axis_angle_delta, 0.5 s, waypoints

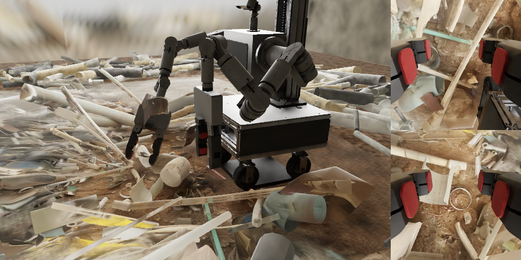R 612 1 197, 45 49 -75, 86 -47 21, 106. L 408 420 350, -2 -1 -100, -1 -100 1, 106. Camera 895 1618 946, -32 -88 -34, -94 34 0

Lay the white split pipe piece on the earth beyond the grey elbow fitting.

right position: 0.0 0.0 0.0; rotation: 0.14 0.98 -0.11 0.7; gripper: 10.6
left position: -0.2 0.2 -0.1
